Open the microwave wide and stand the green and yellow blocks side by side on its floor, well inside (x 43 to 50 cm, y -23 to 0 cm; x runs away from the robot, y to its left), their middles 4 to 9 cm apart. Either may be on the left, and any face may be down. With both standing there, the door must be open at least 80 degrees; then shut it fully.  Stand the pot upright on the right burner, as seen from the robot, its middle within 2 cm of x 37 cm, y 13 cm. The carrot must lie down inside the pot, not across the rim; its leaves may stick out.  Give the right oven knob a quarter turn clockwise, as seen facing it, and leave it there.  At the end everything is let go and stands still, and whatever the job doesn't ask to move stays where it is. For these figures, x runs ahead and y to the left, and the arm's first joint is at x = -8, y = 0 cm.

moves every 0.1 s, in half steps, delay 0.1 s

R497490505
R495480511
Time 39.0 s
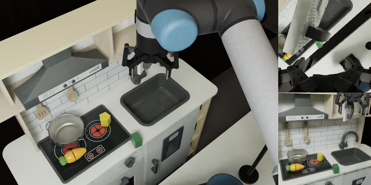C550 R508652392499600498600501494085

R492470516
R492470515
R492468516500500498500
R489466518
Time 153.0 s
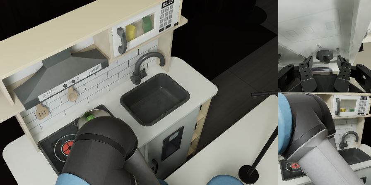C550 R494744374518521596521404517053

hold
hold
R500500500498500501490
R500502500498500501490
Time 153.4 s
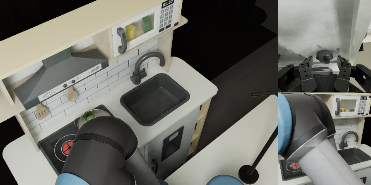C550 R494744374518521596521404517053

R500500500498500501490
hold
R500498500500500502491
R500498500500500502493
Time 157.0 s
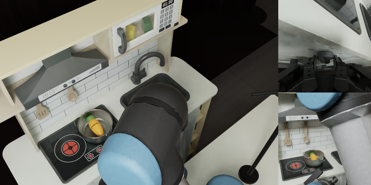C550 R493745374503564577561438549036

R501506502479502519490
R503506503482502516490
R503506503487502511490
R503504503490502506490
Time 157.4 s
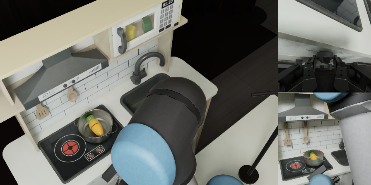C550 R493745374497570571567448553036

R503504503495502503516
R503504503496502499516
R503504503498502500516
R503504503499502498516
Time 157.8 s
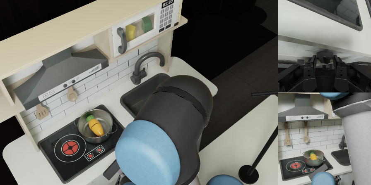C550 R493745374496572570568450554043

R503504503499500498510
R501504502
hold
hold
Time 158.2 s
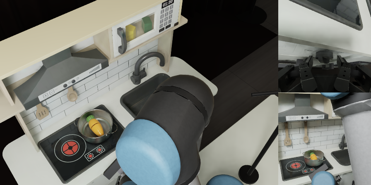C550 R494746374497572569568450554052

hold
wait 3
R499492489505500497500
R497484481508500494500
R495478472513500491500
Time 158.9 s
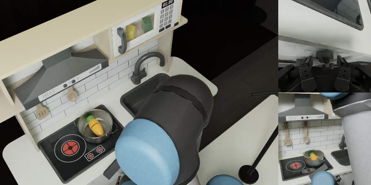C550 R494746374498572570567449554052

R494478474511500490500
R495474472513498489500
R495470470516498487500
R496466468516498485500
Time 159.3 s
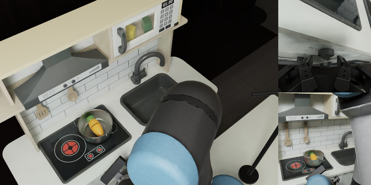C550 R493743371501568573564443552052

R495466470516498487500
R496466468516498485532
R496464466518498486532
R497464464518498484532
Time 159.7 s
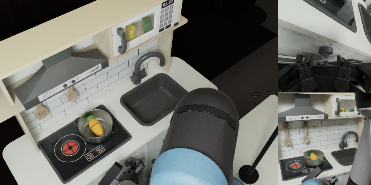C550 R493740367505563577560436549052

R497468472516498487532
R497476481510498492520
R497484487507498496506
R498490493
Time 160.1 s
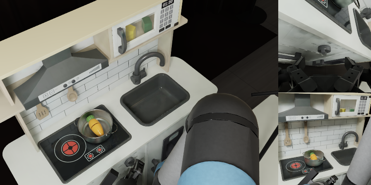C550 R493737364508559581556430545084

R499492496
R499494498
R498494500
hold
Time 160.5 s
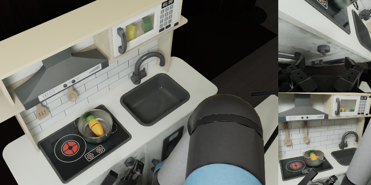C550 R493736363508558581555430545084

hold
hold
hold
hold
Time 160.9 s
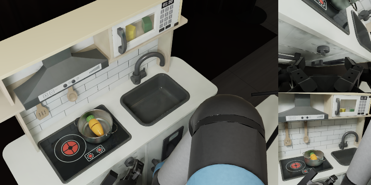C550 R493736363507558581555430545084

hold
hold
hold
hold
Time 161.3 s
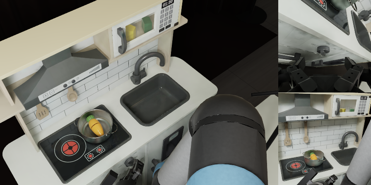C550 R493736363507558581555430545084

hold
hold
hold
hold
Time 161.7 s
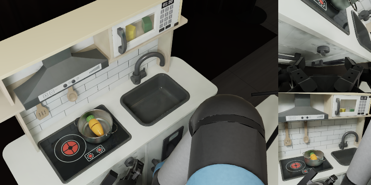C550 R493736364507558581556430545084

hold
hold
hold
hold
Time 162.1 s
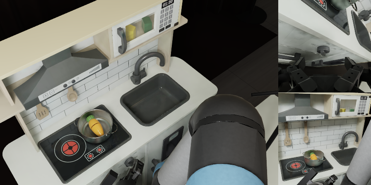C550 R493736364507558581555430545084

done
